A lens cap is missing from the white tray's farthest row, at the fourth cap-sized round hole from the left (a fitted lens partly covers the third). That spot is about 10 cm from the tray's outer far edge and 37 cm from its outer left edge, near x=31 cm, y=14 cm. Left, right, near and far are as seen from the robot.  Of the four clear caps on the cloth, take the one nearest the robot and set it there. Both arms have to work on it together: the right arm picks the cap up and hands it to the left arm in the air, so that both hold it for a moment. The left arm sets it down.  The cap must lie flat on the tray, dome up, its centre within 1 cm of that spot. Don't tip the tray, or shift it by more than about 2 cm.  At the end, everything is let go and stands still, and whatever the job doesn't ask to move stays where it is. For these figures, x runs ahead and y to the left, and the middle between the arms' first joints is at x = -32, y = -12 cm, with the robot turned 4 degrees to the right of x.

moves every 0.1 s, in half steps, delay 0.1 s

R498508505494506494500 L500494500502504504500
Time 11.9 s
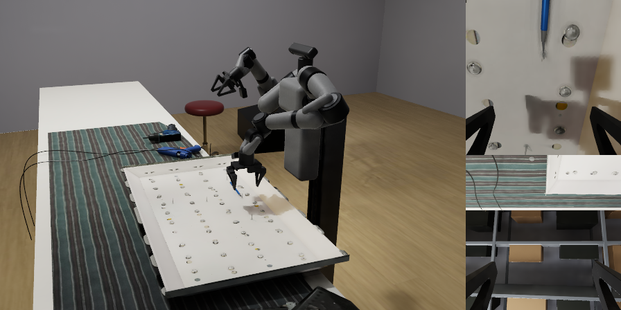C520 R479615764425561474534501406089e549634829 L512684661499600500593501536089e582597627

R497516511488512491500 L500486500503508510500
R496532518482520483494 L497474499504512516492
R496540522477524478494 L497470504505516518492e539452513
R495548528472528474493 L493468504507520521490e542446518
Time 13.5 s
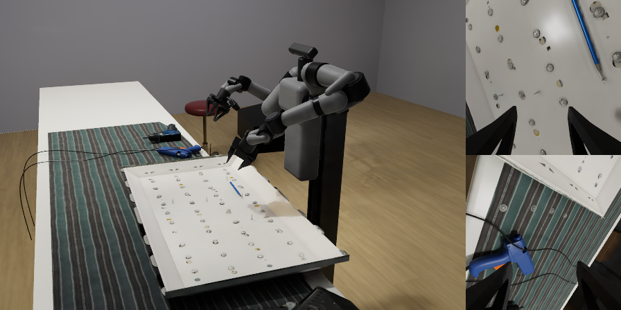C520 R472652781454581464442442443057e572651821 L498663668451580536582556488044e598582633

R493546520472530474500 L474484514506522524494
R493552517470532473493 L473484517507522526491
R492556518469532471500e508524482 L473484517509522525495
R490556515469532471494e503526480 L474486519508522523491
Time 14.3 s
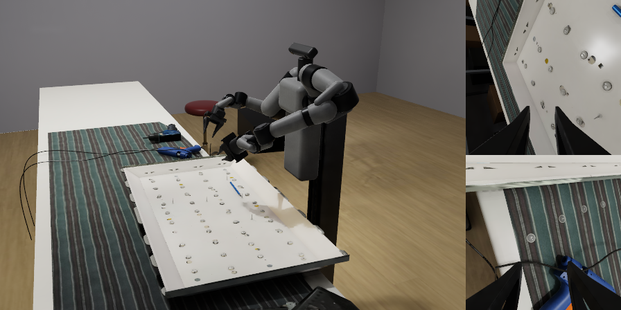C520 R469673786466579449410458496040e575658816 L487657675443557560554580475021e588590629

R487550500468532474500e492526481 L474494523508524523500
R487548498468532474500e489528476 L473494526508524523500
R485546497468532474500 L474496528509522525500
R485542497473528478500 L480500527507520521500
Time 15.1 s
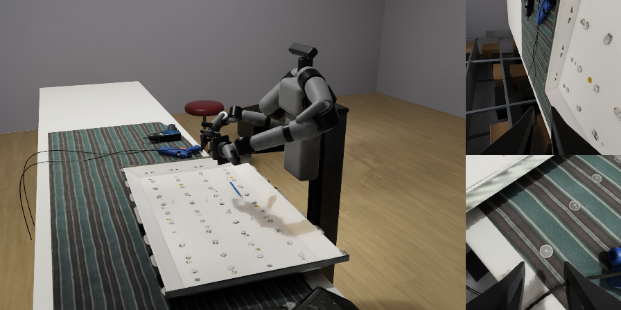C520 R465692784467568434409496541036e572665811 L478655683449533579520594473015e574604627

R493516492494506497500e494518480 L495502512500504504500e498532496
R495512496 L495502507e504532495
R496508497 L504510512
R497504499 L509514509
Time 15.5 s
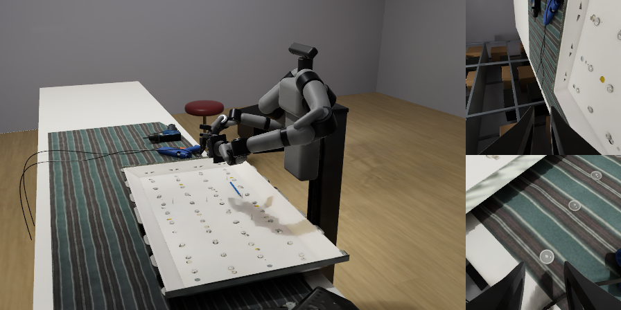C520 R464695782466566433410500545036e571667809 L475654685449530581515595475015e573609626

R496502502 L506504506
R497500504 L505502504
R497498504 L505502504
L505502504
L504502503
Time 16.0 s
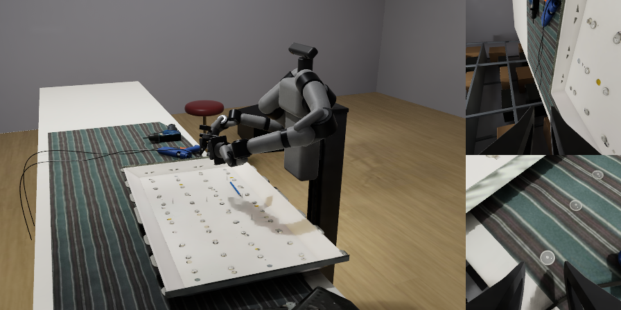C520 R464695782466566433410500544036e571667808 L476655685449530581516595475015e573610626

hold
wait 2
R494510494
R492518489
R493514490
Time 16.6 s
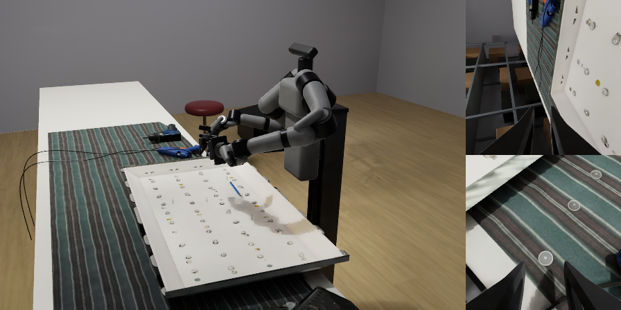C520 R463696782466566433411500545036e571667808 L476655686450531581516595474015e573610626

R493512495501500502495
R493514495501500502495
R495516491e495510487
R494508497e495510487
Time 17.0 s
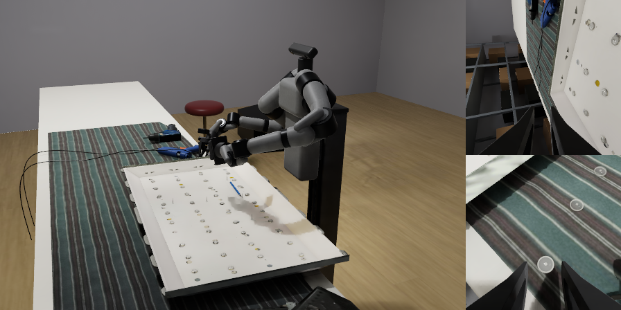C520 R462699780466566433411500546031e570668808 L476655686450531581516595474015e573610626

R497506495
R500512496
R502512495
R501510497
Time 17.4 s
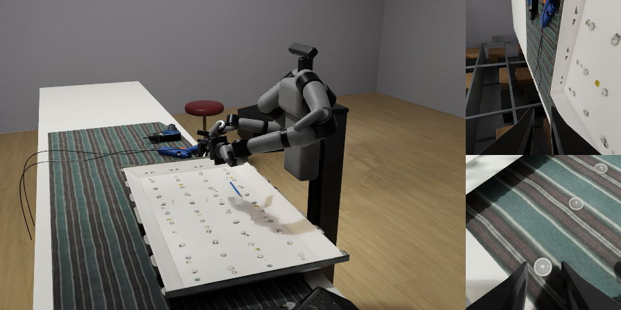C520 R461702779466566433411500545031e569669807 L476655686450531581516595474015e573610626

R500506500
R500506500
R500504500e500510487
R500504500500500500495e500510487
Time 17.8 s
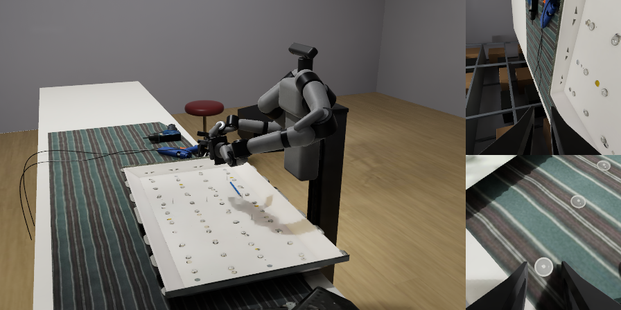C520 R461702780466566433411500545031e569669806 L476655686450531581516595474015e573610626

R501502497500498500495
R501502497500498500490
R502502499500498500490
R504502498499498498490
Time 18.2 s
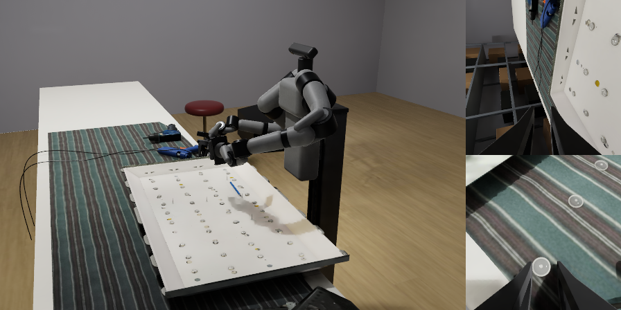C520 R461702780465566433411499546020e569670805 L476655686450531581516595474015e573610626

R504502498499498498492
R502502499500500500493
R502502499500500500495
R504502498500498500495
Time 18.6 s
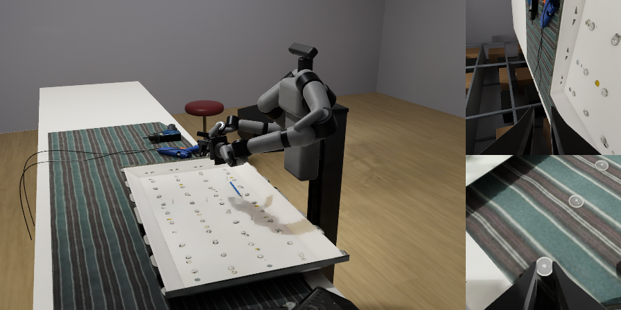C520 R461702780465566433411500545014e569670805 L476655686450531581516595474015e573610626

R504502498500498500505
hold
hold
R504502498
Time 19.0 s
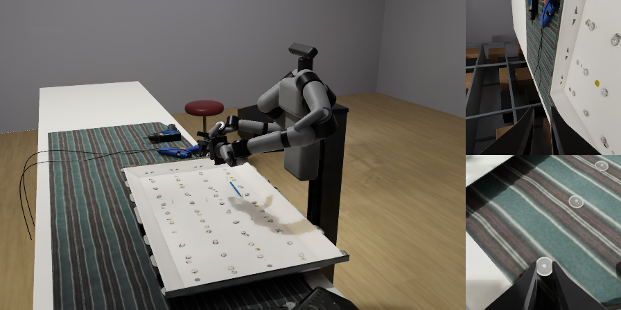C520 R461702780465565433411499545014e569670805 L476655686450531581516595474015e573610626

R504504498
R503482501
R505462502
R507432492496494500500
R508416477490486499500
R503406455484476500500
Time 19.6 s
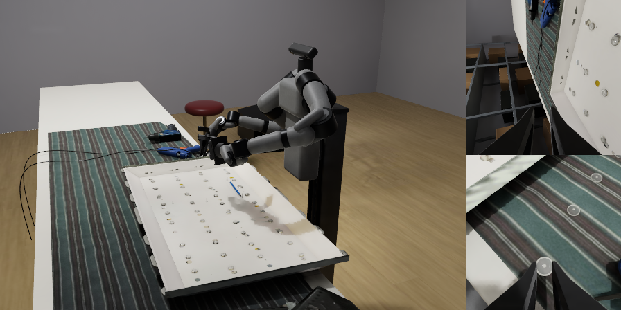C520 R462694780467565431410501544014e568670806 L476655686450531581516595474015e573610626

R500404436479470500500
R501412418478466501500e448472542
R501420409479466500500e443464546
R501438404482466501500
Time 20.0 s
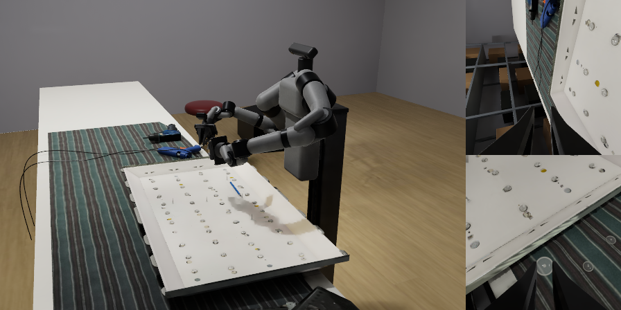C520 R462676766483553417403506524014e559667810 L476655686450531581516595474015e573610626

R501444400479468500500
R503450396478468501500e433474520
R501452397479468502500e428466523
R501462397480468501500
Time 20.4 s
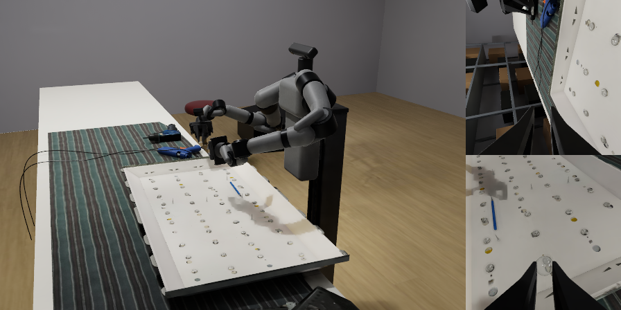C520 R463666745504540408400509500014e547663813 L476655686450531581516595474015e573610626

R504462393479468500500
R505466395479470502500
R505466395477470503500
R508472393479470502500e426484463
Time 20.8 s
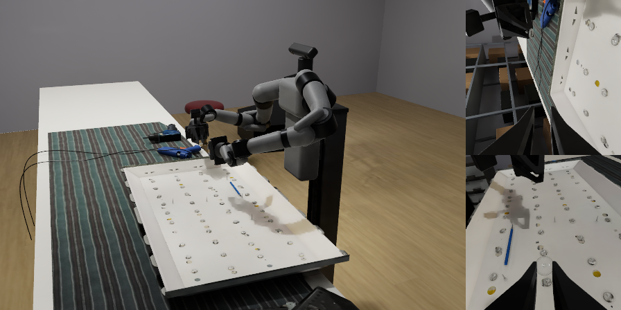C520 R465661723526525407404509475014e532660811 L476655686450531581516595474015e573610626

R511474394479470502500e429488452
R512476407480474504500
R515480417481476503500
R520488435485480501500
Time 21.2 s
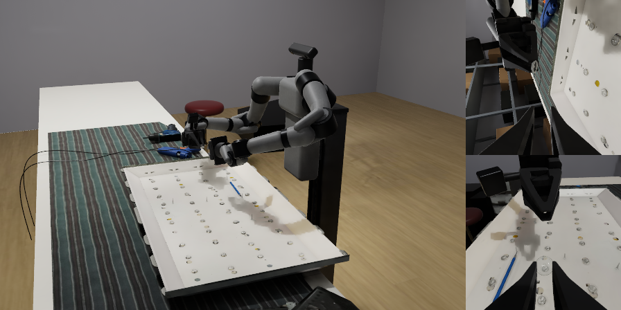C520 R469657700546511412411503454014e520659800 L476655686450531581516595474015e573610626

R519490447489486501500
R515494465494494501500e483492486
R515496474e487488498
R506498486
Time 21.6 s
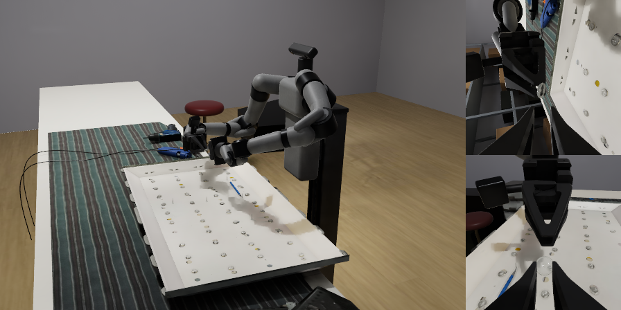C520 R473657692552507415415500448014e516660794 L476655686450531581516595474015e573610626

R502498492
R502498495
hold
hold
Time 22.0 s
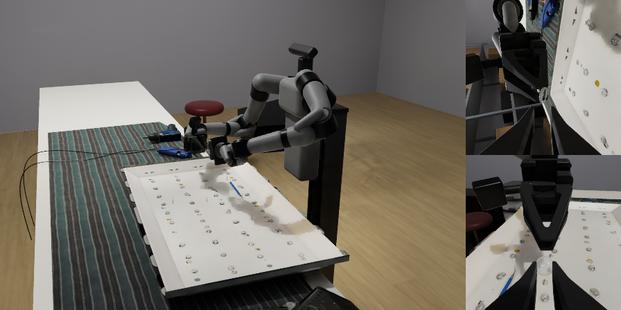C520 R473657691552507415415500448014e516659795 L476655686450531581516595474015e573610626

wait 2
L498502508
L494502514
L496502514
L491500514e499524498
L491502512e499528498
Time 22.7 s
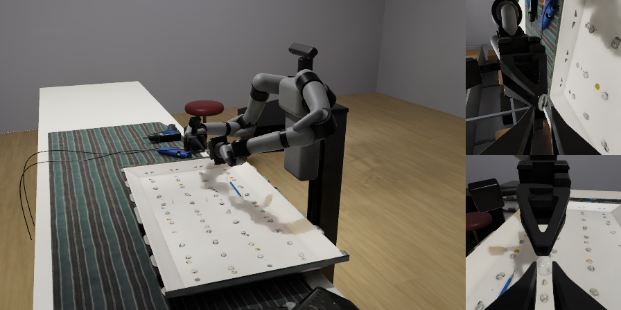C520 R473657691552507415414500448014e516659795 L476656688451532581516595473015e573610627

L492502511
L495502507
L492498507
L490500507
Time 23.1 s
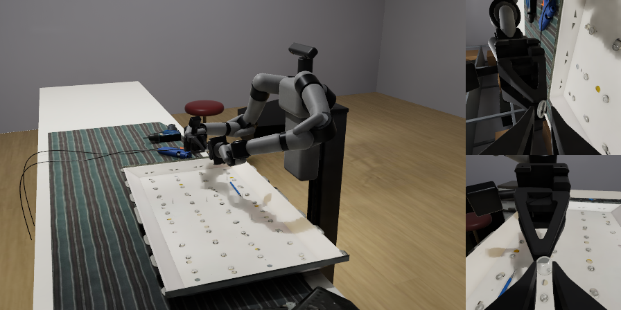C520 R473657690552507415414500448014e516659795 L475656689451532581517595473015e572614626

L490500507503500501495
L493500504503500501495e500520500
L494502501e504520500
L496500502
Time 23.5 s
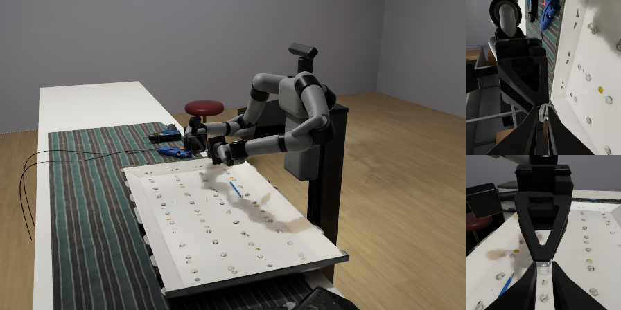C520 R473657690552507415414500448014e516659795 L474657690450531581516595474009e572616627

L498498505
L497498504
L497498504500498500495
L497498504500498500495
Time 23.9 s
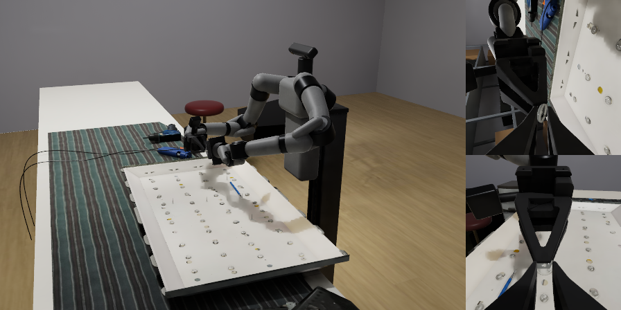C520 R473657690552507415414500448014e516659795 L474657690451531581516595474007e572616627

L496498502500500500495
L496498502503500501495
L496498502503500501495
L497498504503500501506
L497498504
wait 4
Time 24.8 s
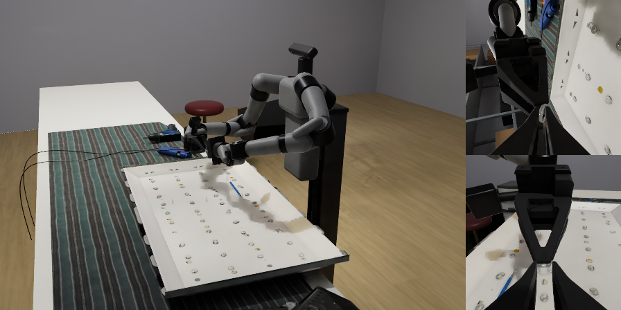C520 R473657691552507415414500448014e516659795 L474657691450531581516595473006e572617627

hold
hold
hold
R502500499500498500516
R502500499500498500516
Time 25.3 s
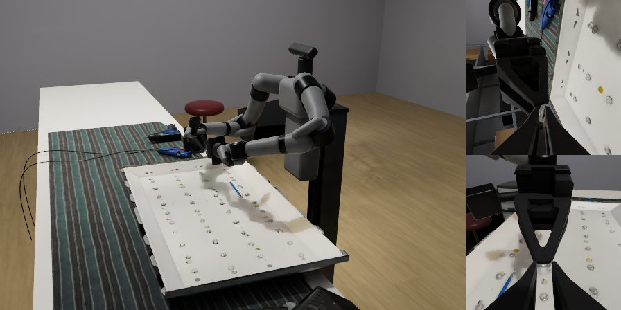C520 R473657691551507415414500448016e516659795 L474657691450531581516595474006e572617627

R502498499500500500511
L502502495
L500500496
L500500496
L500500496
L500500496
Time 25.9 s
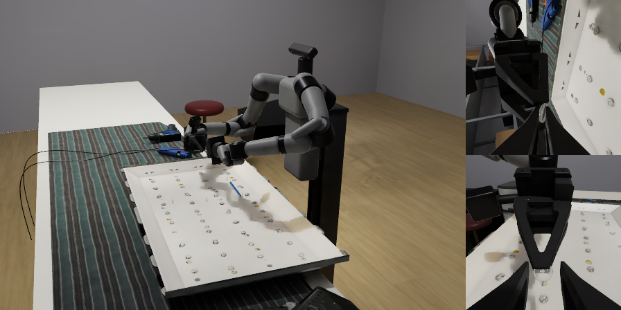C520 R473656690552507415415499448029e515659794 L474657692451530582516595474005e572617627

hold
R495502507 L506498486499498498506
R491500514 L510494476
R485500526500500500505 L511492449498488496500
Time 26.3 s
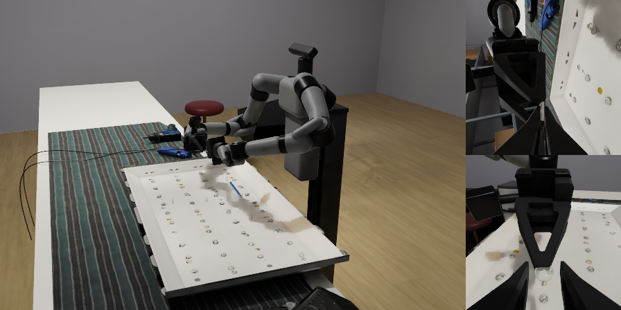C520 R472656691551507414414499449029e515659795 L475658689451532581518595473003e574615626

R480498535500498500505 L509488427499476494500
R478500539500498500505e491478521 L499496396495462491500
R479500536e490476524 L493502381494454489500
R479498536 L487510380495452487500
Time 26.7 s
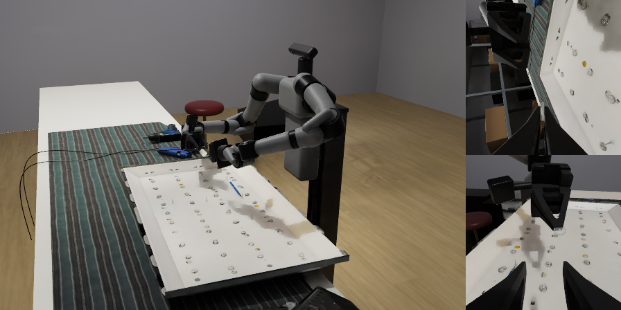C520 R469656697551506414414500449034e515657797 L475657674438536570527593476003e580609625

R480496535 L484516381494452485500
R481496533 L477522381492452486500
R485496526 L478530378493450483500
R492496518500498500505e489476517 L473536378493450483500
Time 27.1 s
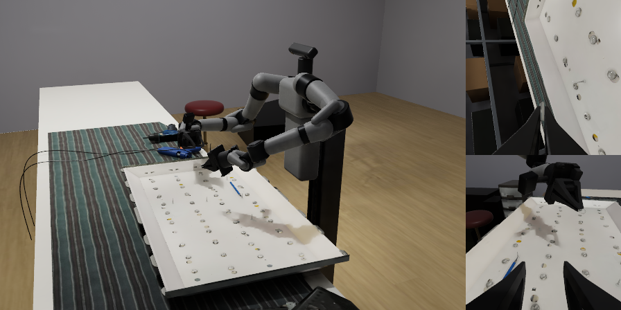C520 R465656703551507415414500448035e514654800 L471660651422544545542590485003e585603625

R491498514500500500505e489472517 L471536384494452485500
R493500508 L467540388494452485500
R495500503 L464544395494452485500
L458548400495452487500
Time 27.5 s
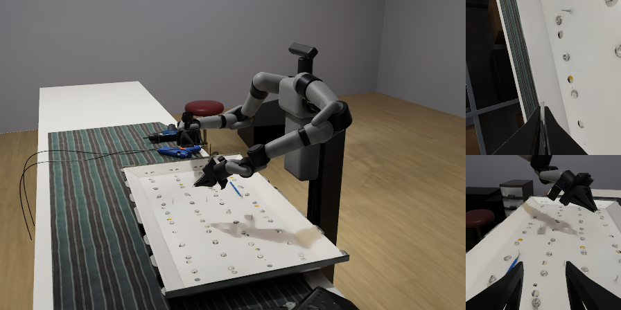C520 R464656705552507415415500448039e513651802 L466668627418555515555583497003e583605625

L455554404497452486500
Re491480509 L458562427498458488500
Re490478510 L462564443499464489500
R497498504 L468558465500476491500
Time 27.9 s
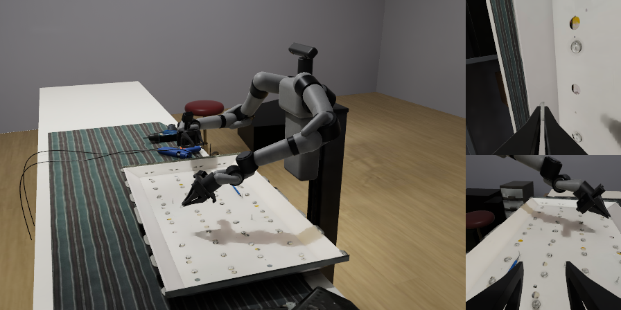C520 R465656705552506415415500448039e512650803 L457678609422562487560579513003e575613626

R497496504 L472548474499484494500
R498498501 L480534484499492498500
L487528489
Re493486504 L493520492
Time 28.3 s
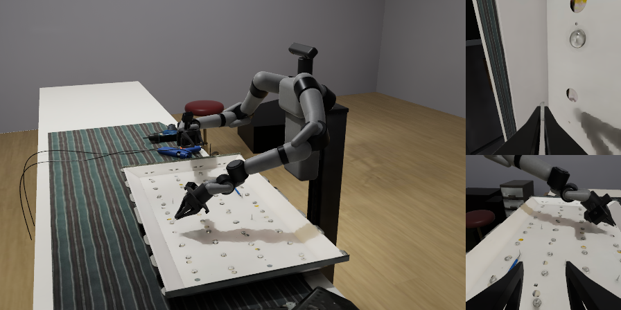C520 R465656705552507415415500448039e511648804 L452688604426564479561577519003e568622628

Re492484507 L494512494
R497498504 L496504497
R496498502 L498500496
L500500496
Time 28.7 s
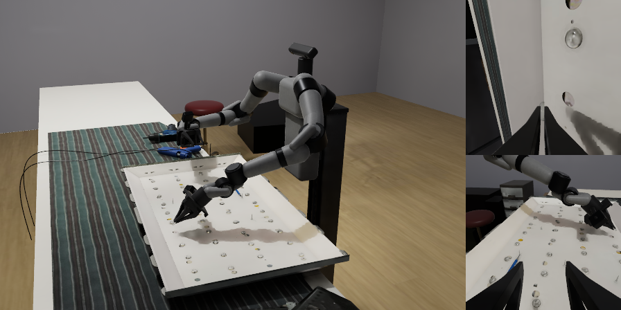C520 R464655705552507415415500448039e511646804 L451689604426564479561577519003e567623629

L500500496
L500500496
L500500496
hold
hold
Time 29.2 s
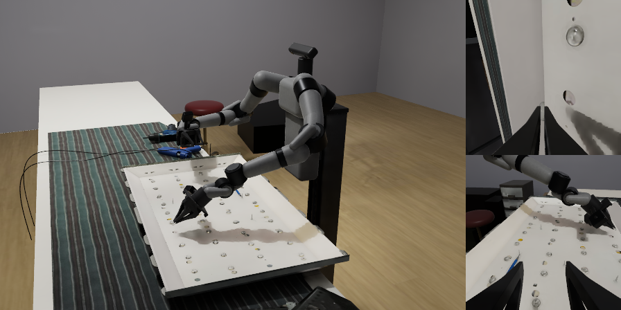C520 R464655705552507415415500448039e511646805 L451689603426564479561577519003e567623629

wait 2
L500510500500500500509
L501520502
L502526504
L500524504
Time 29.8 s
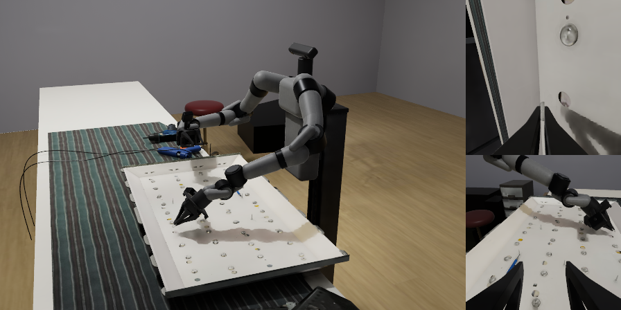C520 R464655705552507415415500448039e511646805 L452692603427565479562576519004e566625629

L498518501
L498512501
L498508501
L498506501
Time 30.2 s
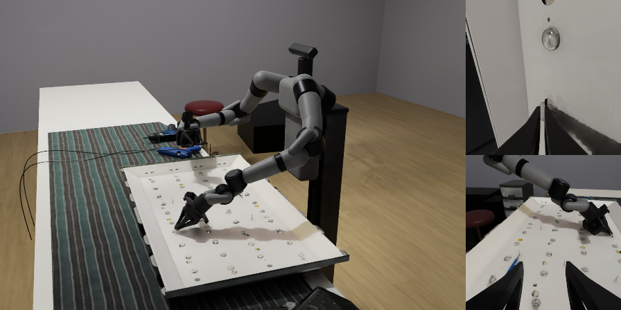C520 R464655705552507415415500448039e511646805 L452696604427565479562576519004e565627630

L497504499
L500506500
L501506502
L503506501
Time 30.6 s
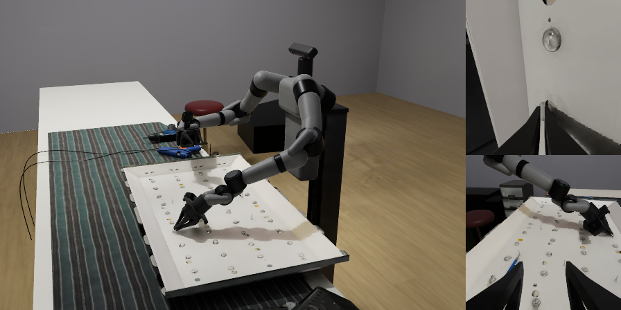C520 R464655705552507415415500448039e511646805 L451696604426564479562577519004e565627630

L503506501500500500514
L504506503500500500507
L504504503500500500507
L504500503
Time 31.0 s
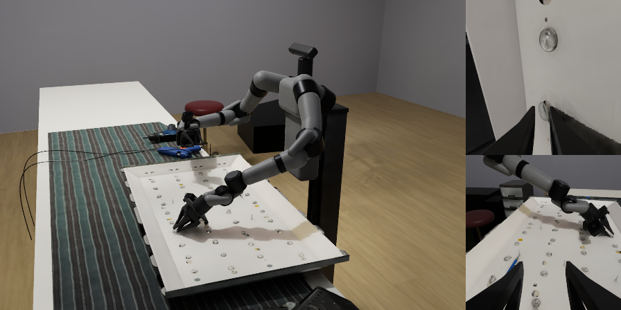C520 R464655705552507415415500448039e511646805 L451697604426564479562576519013e565628630

L504498503500500500508
L505498504500500500507
L507498505500500500508
L510498506501500497505
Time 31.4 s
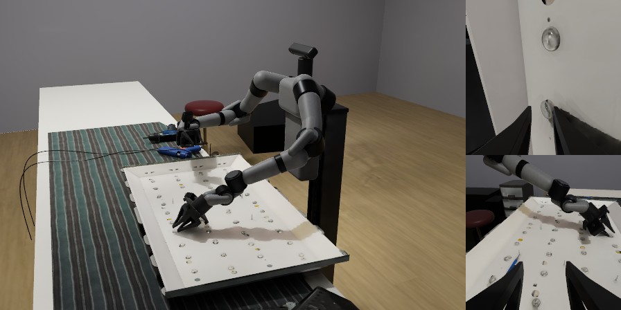C520 R464655705552507415415500448039e511646805 L452696604426564479561577518021e565627630

L514494506502500499506
L517490507
L520482507
L522474507
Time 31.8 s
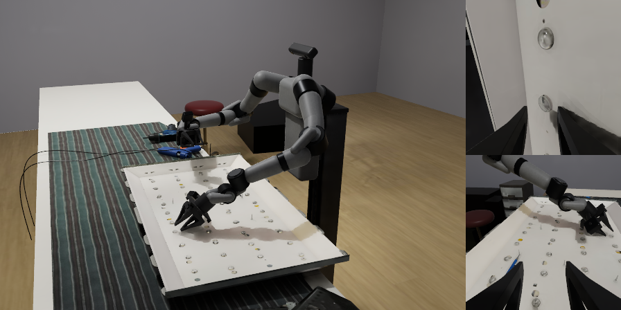C520 R464655705552507415415500448039e511646805 L454695605426565480562576518028e568625629

L524466507
L525456505
L527452504
L528454505
